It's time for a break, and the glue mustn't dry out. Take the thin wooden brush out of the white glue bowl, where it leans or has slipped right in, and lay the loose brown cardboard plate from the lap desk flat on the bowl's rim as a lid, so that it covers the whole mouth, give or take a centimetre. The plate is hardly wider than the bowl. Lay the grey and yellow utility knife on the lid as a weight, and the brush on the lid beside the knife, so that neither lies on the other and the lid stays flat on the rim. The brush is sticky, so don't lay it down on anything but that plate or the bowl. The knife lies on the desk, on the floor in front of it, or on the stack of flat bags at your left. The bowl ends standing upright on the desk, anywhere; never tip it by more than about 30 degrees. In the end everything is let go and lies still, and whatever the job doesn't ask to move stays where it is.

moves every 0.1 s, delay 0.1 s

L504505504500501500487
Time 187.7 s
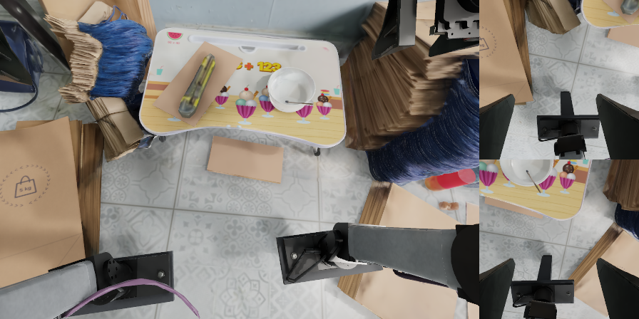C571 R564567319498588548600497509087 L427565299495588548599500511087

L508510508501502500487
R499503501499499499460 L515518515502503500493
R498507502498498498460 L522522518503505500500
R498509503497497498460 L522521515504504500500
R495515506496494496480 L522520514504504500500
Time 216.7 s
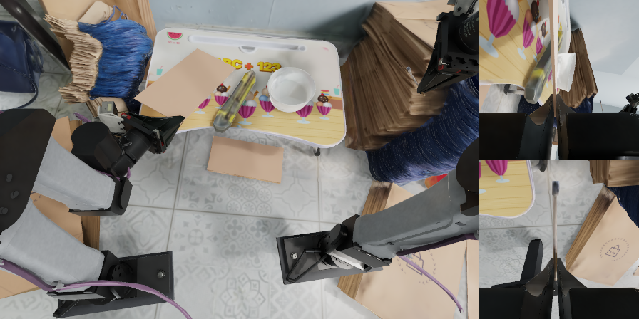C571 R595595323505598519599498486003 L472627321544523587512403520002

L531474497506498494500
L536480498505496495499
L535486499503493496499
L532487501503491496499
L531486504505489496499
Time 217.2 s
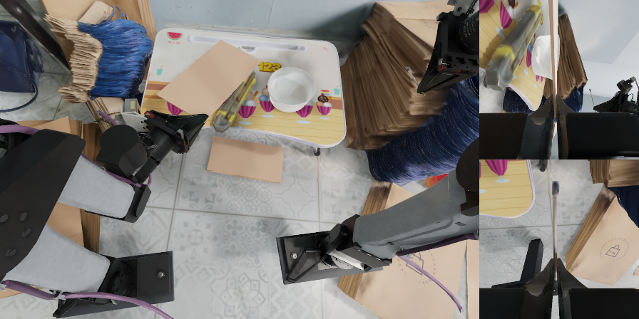C571 R595595323505598519599498486003 L488621318548518586509402515002

L531484506505489496499
L518488509504490496499
L518491511503490496499
L525494509503490496499
L537491506504492496499
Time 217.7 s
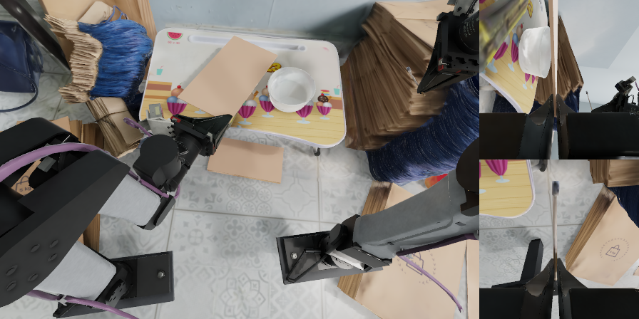C571 R595595323505598519599498486003 L502619317542514590507401512002

L522492507503492496499
L520495508503491496499
L526500507502491496499
L537501504503492496499
L523497505503493496499
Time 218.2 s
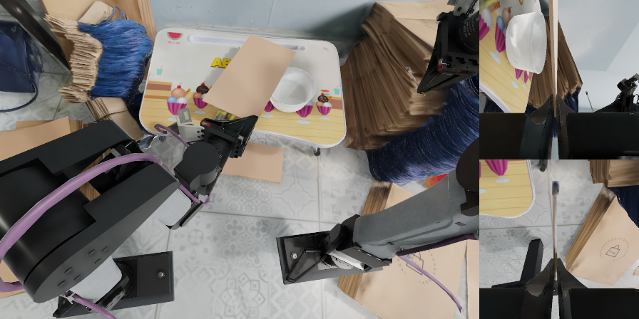C571 R595595323505598519599498486003 L516619317538511592505401510002

L521498506503492496499
L527499506503492496499
L538501503503493495499
L525500503502494496499
L519502504502494497499
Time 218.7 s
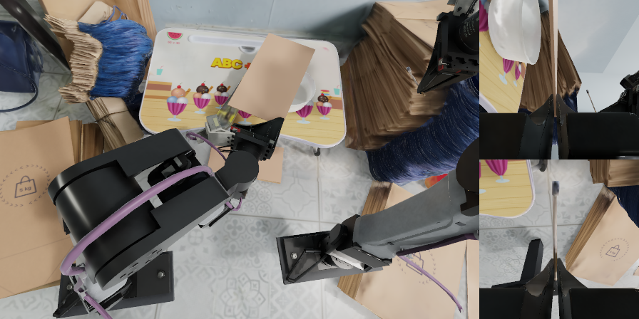C571 R595595323505598519599498486003 L531620317534506594502400506002

L518502504502494497499
L522503502502495497499
L520502501501496497499
L516502502501496498499
L512501503501496498499
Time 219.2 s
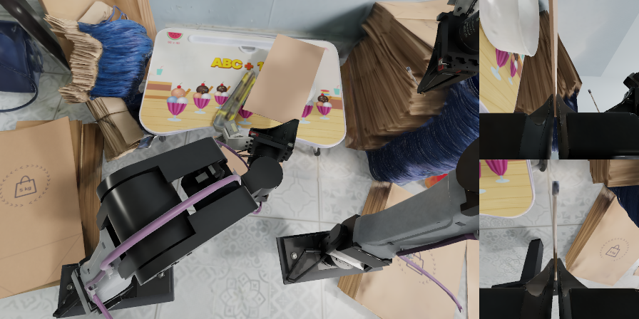C571 R595595323505598519599498486003 L539622317530504595501400504002

L511501502501497498499
L510501502501498498499
L509502501
L510502501
L511502501501498498499
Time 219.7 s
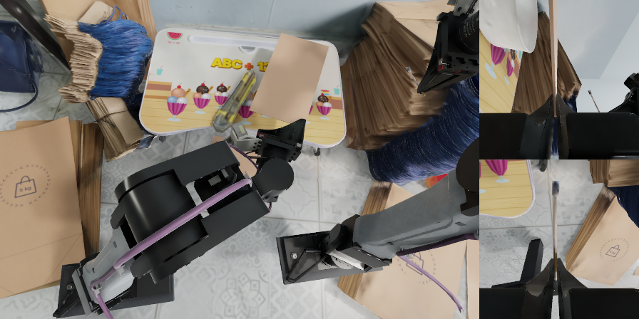C571 R595595323505598519599498486003 L543622317528503596500400503002

L508501501
L505502500
L502501501
L503499501
L503499501
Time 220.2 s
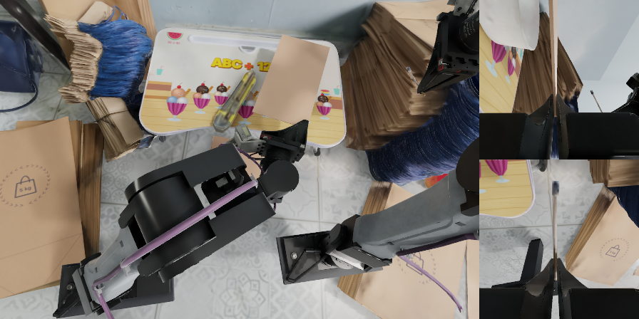C571 R595595323505598519599498486003 L545623317527503596499400503002

L503499501
L502499500
L502498500
hold
hold
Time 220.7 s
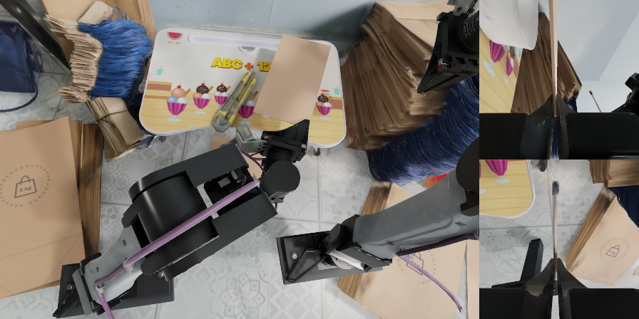C571 R595595323505598519599498486003 L545623318526502596498400502002

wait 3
L500503500499500501499
L500505500
L501509499498500502499
L501513499498500503499
L501513499498500503499
L501512500498500503499
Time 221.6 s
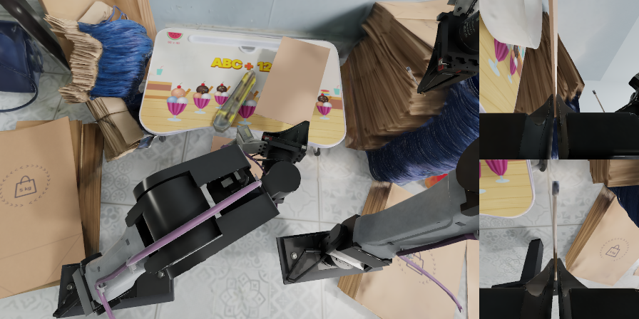C571 R595595323505598519599498486003 L546625317526503596500400503002

L500510500498500503499
L500509500
L500508500
L500507500
L500504500
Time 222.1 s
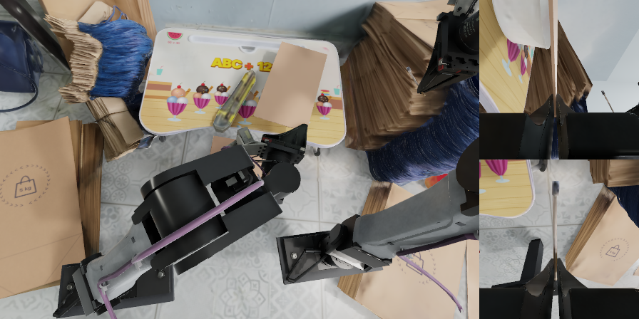C571 R595595323505598519599498486003 L546628317526505596502400505002

hold
L500501500499500501535
L500501500499500501535
L500501500500500500523
hold
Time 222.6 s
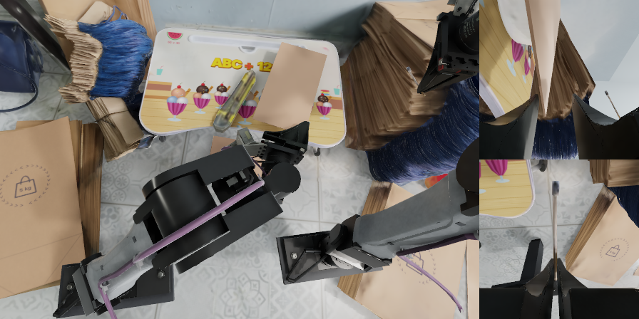C571 R595595323505598519599498486003 L546629317526506596503400505035

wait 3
L499503498499500501500
L499506497499501502500
L496510490498502503500
L493513484496503504500
L488512474495504504500
L485505469494504502500
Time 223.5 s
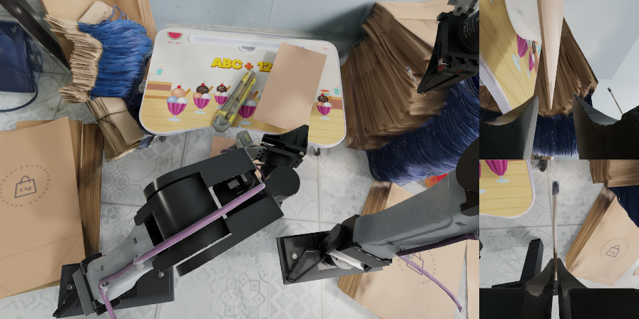C571 R595595323505598519599498486003 L545632314528508596505400507036

L484493472495505502532
L484482478497506501532
L481478491499508506518
L480482500499511513500
L479481508500513518500
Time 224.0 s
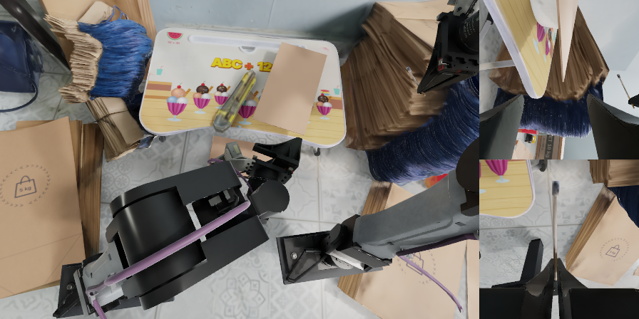C571 R595595323505598519599498486003 L538632305533517593513402513067

L478479512502515520500
L479480511503517522500
L480483509503518523500
L480484508503519523500
L480483507503520523500
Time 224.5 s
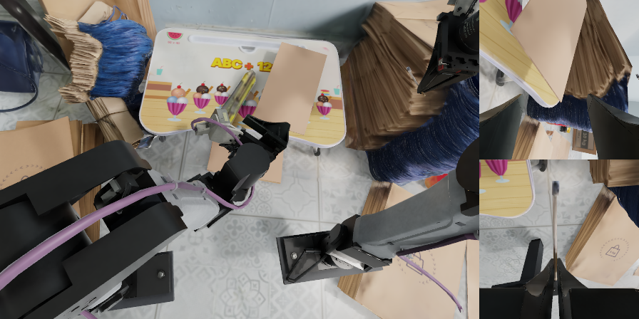C571 R595595323505598519599498486003 L528626313538529587541410513067

L481480509504520523500
L484474512506520521500
L486469514507520520500
L485470514507520520500
L484470514507520520500
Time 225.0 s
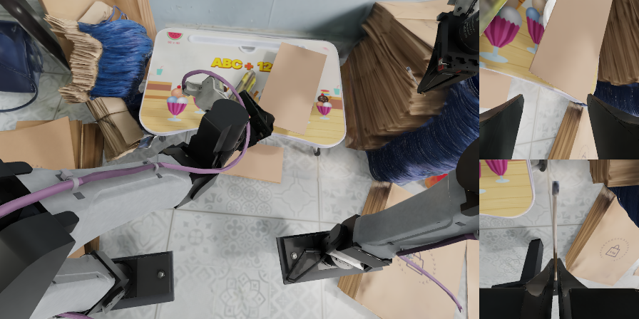C571 R595595323505598519599498486003 L518623318542547578569428506067

L483470515508520520500
L483472516508520520500
L483474516508520520500
L486485517508519520500
L488495518508519520500
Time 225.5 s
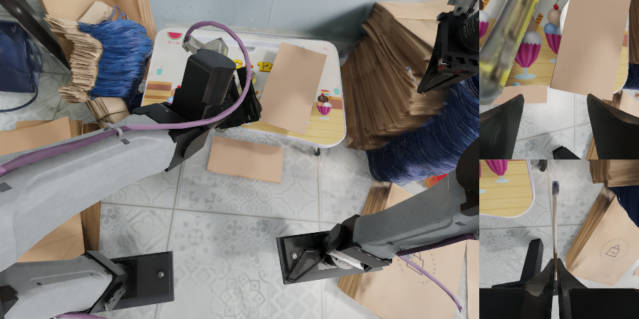C571 R595595323505598519599498486003 L510618324542559569586450490067

L489509518506519522500
L488521517503518524500
L488521517503517523500
L489516518504515520500
L490510515504513516500
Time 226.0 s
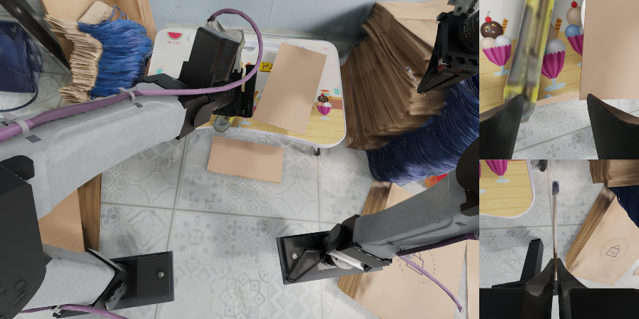C571 R595595323505598519599498486003 L507624330538569562592475471067

L490508514504511514500
L490507512503509512500
L490507511503507511500
L490506510502505510500
L490505510502505509500
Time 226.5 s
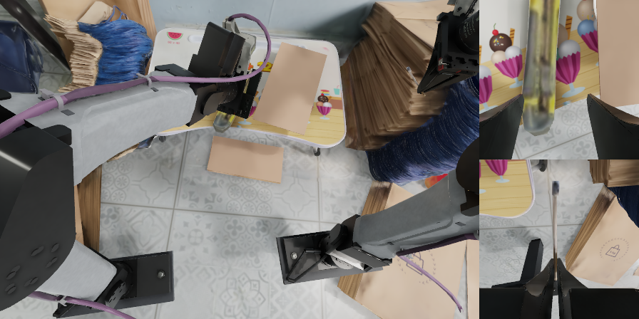C571 R595595323505598519599498486003 L505628333535573558591490459067

L491502509502503506500
L491502509502503506500
L491503509502503507500
L491503509501503507500
L492502506501502505500
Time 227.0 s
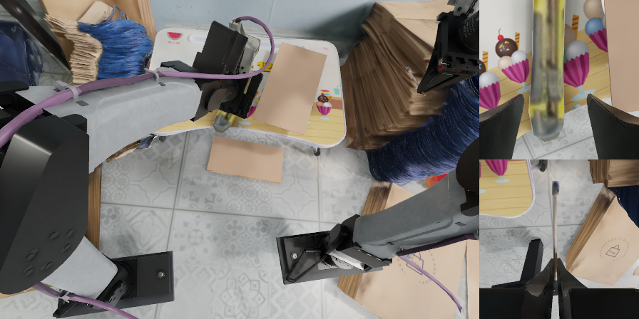C571 R595595323505598519599498486003 L505631335532575558589497455067

L493499505501501503500
L493498505
L494498505
L494498505
L495498504
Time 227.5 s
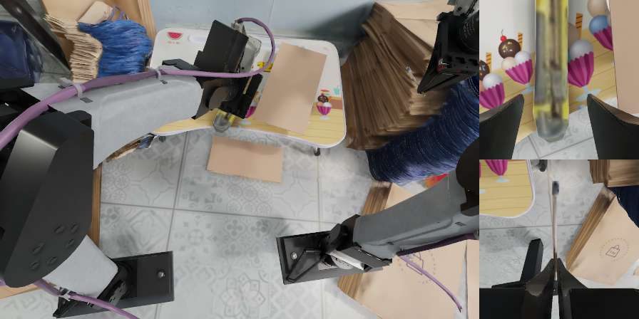C571 R595595323505598519599498486003 L504631336531576557588499453067

L496500502
hold
hold
hold
hold
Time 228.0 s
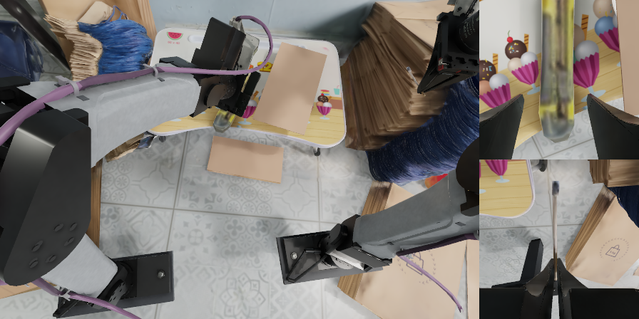C571 R595595323505598519599498486003 L502631337530576558588500453067

L502502502
L503505505
L506512510499500500500
L509518515498500501500
L509520515
L508520513498501501500
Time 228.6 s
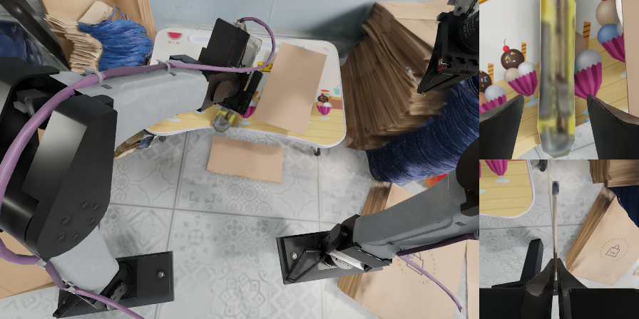C571 R595595323505598519599498486003 L504635340529577556588500453067

L505515508
L504510506499500500500
L503506503
L502502503
L502501501
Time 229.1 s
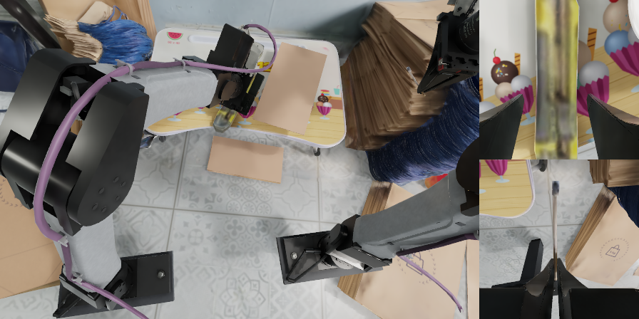C571 R595595323505598519599498486003 L506642343528579554588501453067

hold
L502500501500500499460
L502500501500500499460
L502500501500500499460
L501500500500500499460
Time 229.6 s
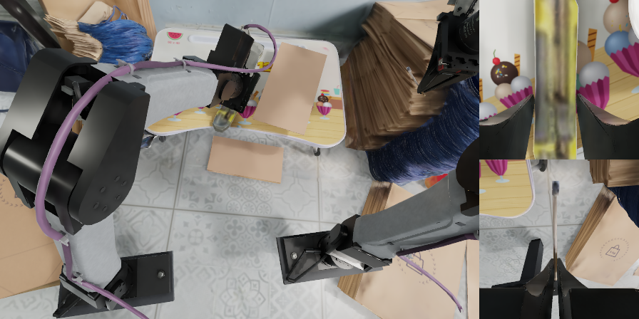C571 R595595323505598519599498486003 L506642343528579554588501453045

L501500500500500499460
L501500500500500499460
L501496500
L501491500
L501478501
L502464501
